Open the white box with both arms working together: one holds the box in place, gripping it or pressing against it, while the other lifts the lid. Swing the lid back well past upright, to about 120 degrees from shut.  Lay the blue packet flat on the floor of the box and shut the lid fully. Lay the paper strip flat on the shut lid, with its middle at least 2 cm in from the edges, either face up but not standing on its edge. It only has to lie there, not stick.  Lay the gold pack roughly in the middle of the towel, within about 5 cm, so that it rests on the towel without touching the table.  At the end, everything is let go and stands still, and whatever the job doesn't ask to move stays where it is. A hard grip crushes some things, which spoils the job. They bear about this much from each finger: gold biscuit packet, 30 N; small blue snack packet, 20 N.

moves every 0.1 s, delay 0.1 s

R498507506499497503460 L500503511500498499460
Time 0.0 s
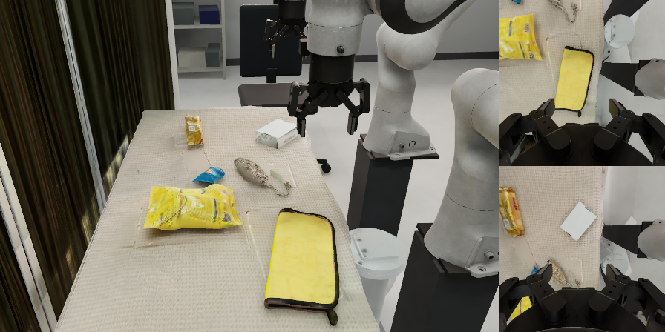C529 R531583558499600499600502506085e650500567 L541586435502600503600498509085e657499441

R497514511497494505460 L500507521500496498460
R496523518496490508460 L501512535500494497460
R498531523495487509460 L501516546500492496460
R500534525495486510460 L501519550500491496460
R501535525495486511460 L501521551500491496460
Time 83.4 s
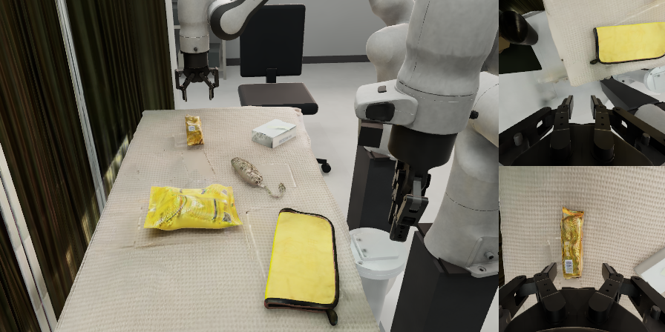C529 R460625581500600500598500518072e568513597 L558590372496600501521500598029e661502430

L512502498499503496500
R498500499 L510501498499502497500
R498500499 L507500499
R498500499 L504500500
R498500499 L502499501
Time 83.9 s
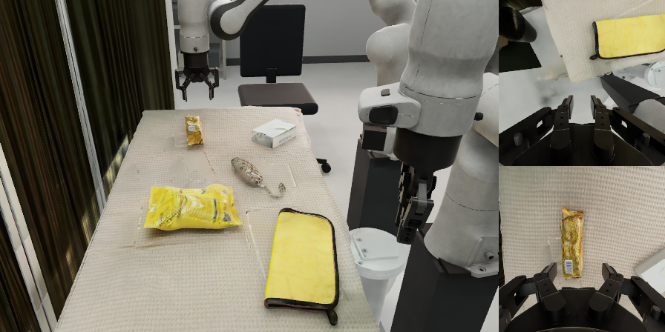C529 R460625581500600501598500518072e568513597 L560591371499600501523499597029e661502431

R498500499 L502499501
R498500499 L502499501
hold
hold
hold
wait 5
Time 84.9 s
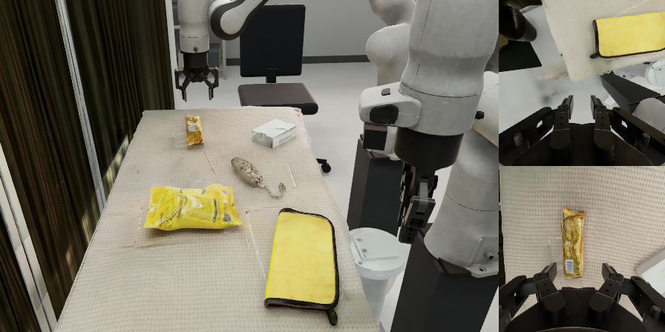C529 R460624581500600500598500518072e568513597 L561590371500600500523500597029e661502431

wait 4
L500502501
R496511501500500499506 L500502501
R493521502500500499506
R489535503
R484546505
R482546504500499500500
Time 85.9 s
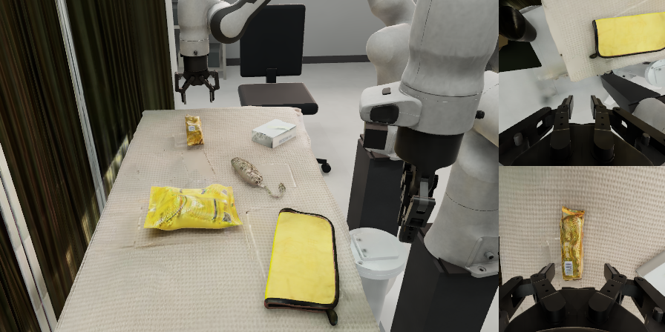C529 R459629581500600500598500519078e566516598 L561591371500600500523500597029e662502431

R483546503
R484543503
R486540503
R488539503
R490537503
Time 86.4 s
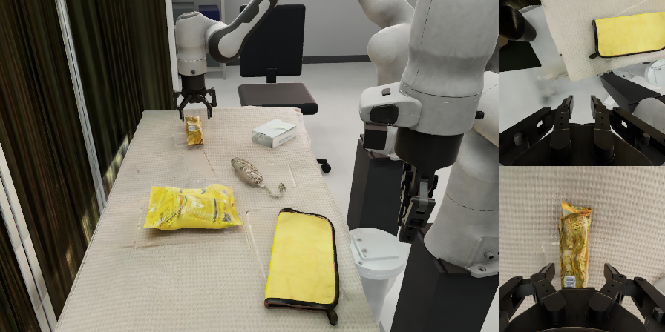C529 R457644582501600499598500520078e559525602 L561591372500600501523499597029e662502431

R492535503
R492525503
R492516503
R492508504502500501470
R492503504503500501470
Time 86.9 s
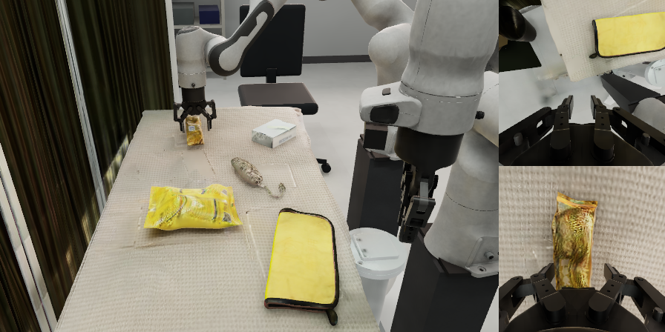C529 R456653581501600498598500520076e556530604 L561591372500600501523499597029e662502431

R493502504503500501474
R494503504503500501484
R495503504503500500494
R497504504
R497504504
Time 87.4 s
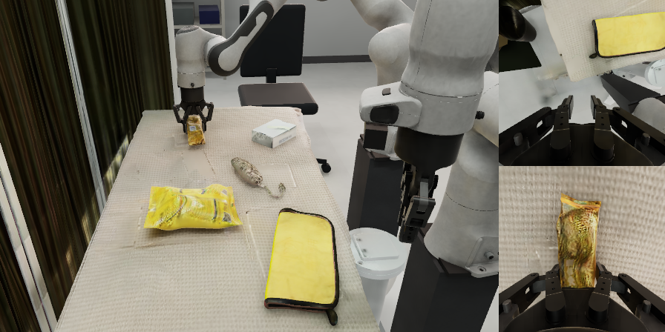C529 R455653581500600498598500520048e556531604 L561591372500600500523500597029e662502431

R497504504
R497504504
R497504504
R497504504
R498504504
R499492503
R500480503
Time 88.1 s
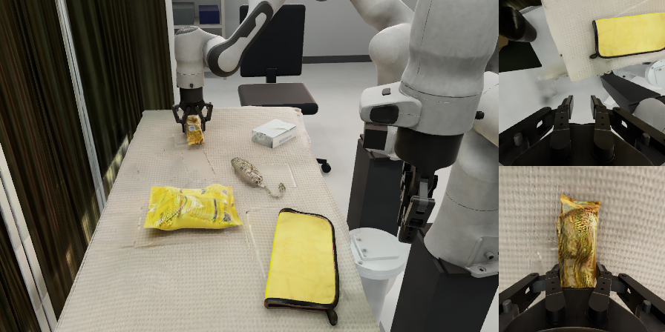C529 R454653582500600500598500520048e555531603 L561591372500600500523500597029e662502431

R501461503
R502443501
R504436500
R507437500
R510454499
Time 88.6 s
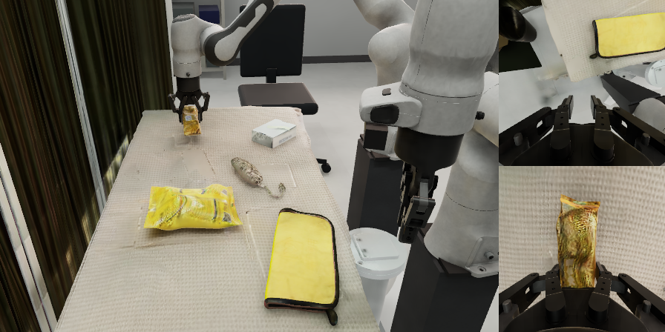C529 R452642583499600502598501519048e557528603 L561591371500600500523500597029e662502431

R511472498
R512486497498498498500
R513493496497498498500
R512494496497498498500
R512493496497498498500
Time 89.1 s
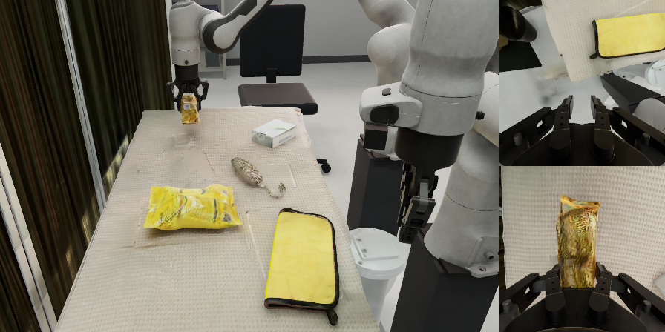C529 R452634583499600503598501517048e560523602 L561591371500600500523500597029e662502431

R512493496497498498500
R512493496497498498500
R512493496497498498500
R512493496497498498500
R510493497497498499500
R508494498
R506495499
R504497499
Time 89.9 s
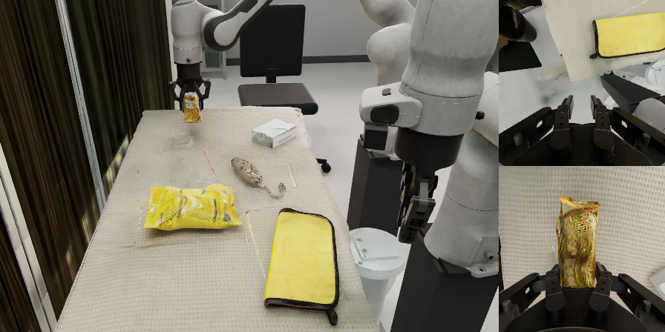C529 R454633583500600500598500518048e561523603 L561591371500600500523500597029e662502431

R503497498
R502498499
R501497499
R501497500
R501497500
R501497500
R501497499
R501498499
R501498499
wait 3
R508494493
R516490486
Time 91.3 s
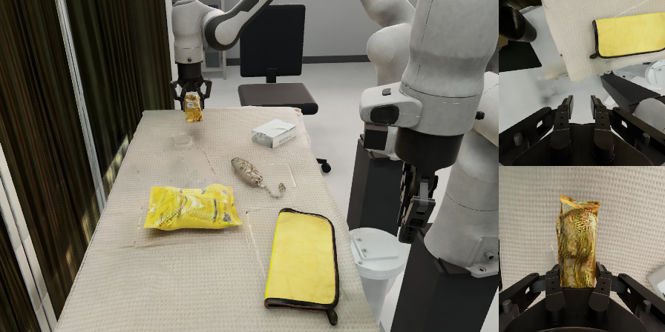C529 R455633582500600500598500519048e562521602 L561591371500600500523500597029e662502431

R525485478
R532481474
R535479472
R537479472502502502500
R537480473502503502500
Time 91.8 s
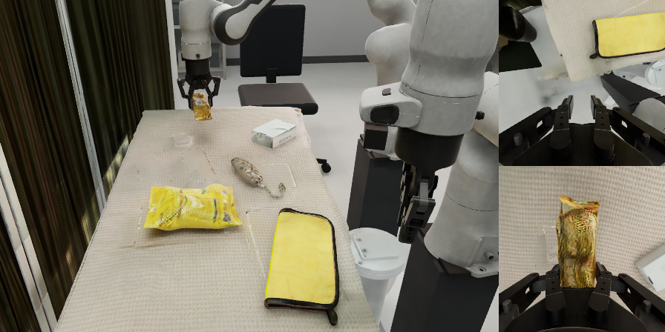C529 R464627573502600498598499522048e568515600 L561591371500600500523500597029e662502431

R537480473502503502500
R527485482502503502500
R525485481503504502500
R525485479502504502500
R527483473502504503500
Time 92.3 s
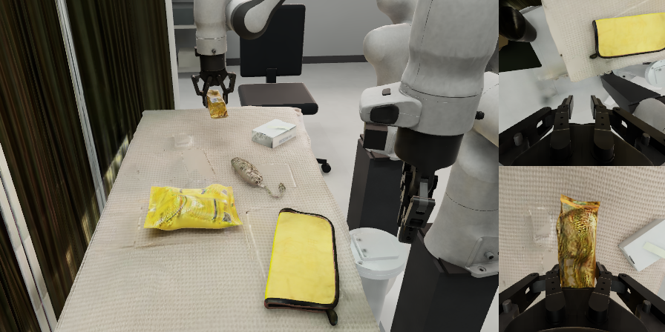C529 R477621564502600499598498522048e578505594 L561591372500600500523500597029e662502431

R519486479502504503500
R519486478502504503500
R520486476502504503500
R522484470501504503500
R515487477502504504500
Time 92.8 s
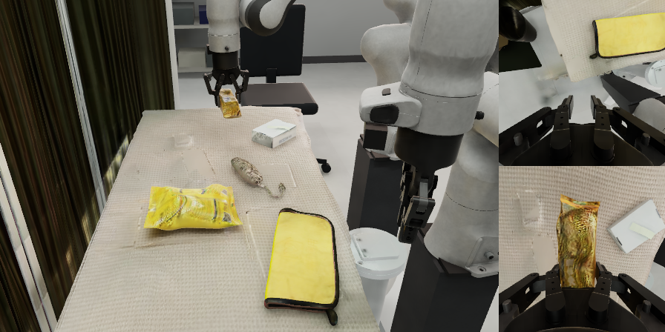C529 R487617554503600499598497521048e586499587 L561591372500600500523500597029e662502431

R514488475502504504500
R514488472502504504500
R516486465500504504500
R509487471499504504500
R509486469499504504500
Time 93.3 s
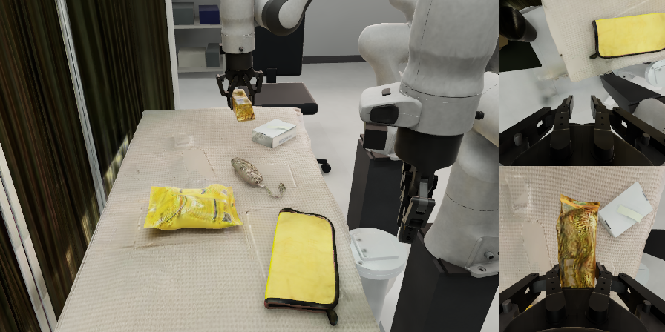C529 R497615544503600502598497520048e593495581 L561591372500600500523500597029e662502431

R509485466498505504500
R512483460498505504500
R507483466498504504500
R508483464497504504500
R508483462497504503500
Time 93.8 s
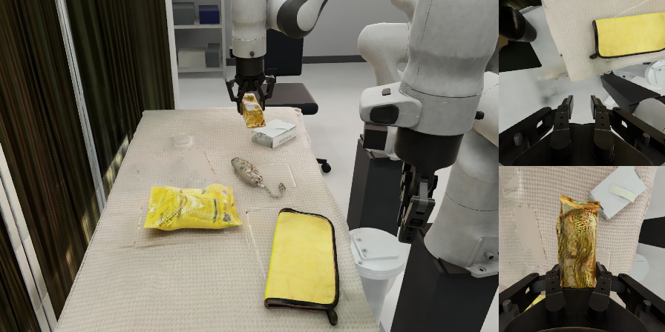C529 R504614532503600503598497517048e596494579 L561591372500600500523500597029e662502431

R510483457497505503500
R507483464497504503500
R507484460496505503500
R507485456496505503500
R509486450496506502500
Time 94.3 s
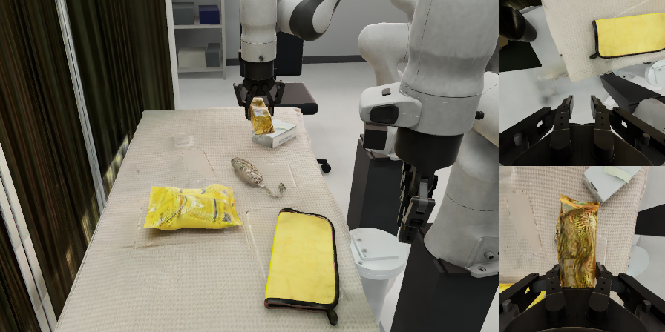C529 R510613521502600504599498515048e596494577 L561591372500600500523500597029e662502431

R504487457497505503500
R503489455497505503500
R501491453498505503500
R500491446497506504500
R496490454498505505500
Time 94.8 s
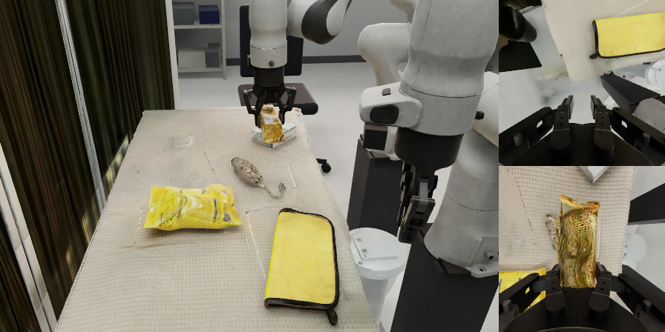C529 R517614508504600502599496511048e596493572 L561591372500600500523500597029e662502431

R493490451499505505500
R492490449498505505500
R493491443498506505500
R490490451498505505500
R491491449499505505500
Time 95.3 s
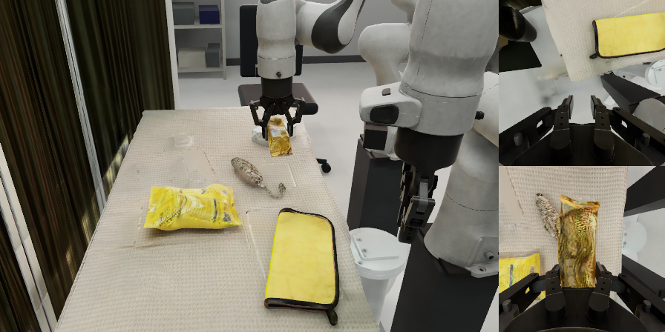C529 R522616495504600502600496507048e596493561 L561591372500600500523500597029e662502431

R491491446499505505500
R493491440498506505500
R491490449498505506500
R492490446498505506500
R493491444498505505500
